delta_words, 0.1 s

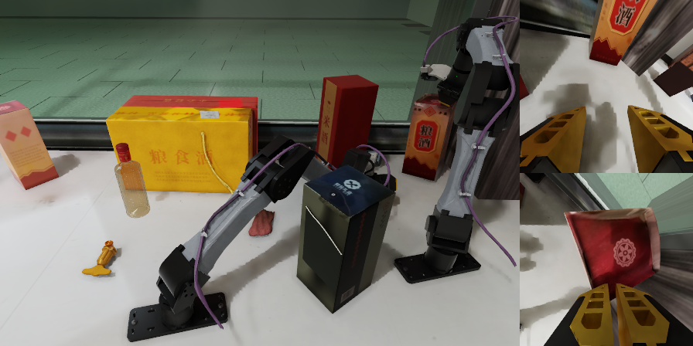R 574 341 943, 16 89 43, 73 -40 56, 5. L 384 563 819, 82 32 48, 58 -47 -67, 51. Camera 619, 0 54 84, 100 0 0

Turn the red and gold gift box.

R left 21 down 24 near 16 tipnear 4 cw 12 tipleft 10 close 1 L right 0 tipaway 0 close 1
